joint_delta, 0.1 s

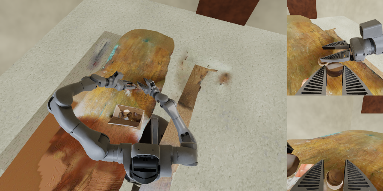R joints -66 -18 -25 -118 31 -55 -4, 667 50 73, 78 52 -36, 56 -83 1, 57. L joints -58 46 170 -104 -105 -1 -32, 580 117 129, 35 -70 -62, -83 -53 13, 44. Camera -190 8 1259, 51 1 -86, 3 -100 1

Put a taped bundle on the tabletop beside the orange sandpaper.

R500500500500500500500499 L569584513513579386486498
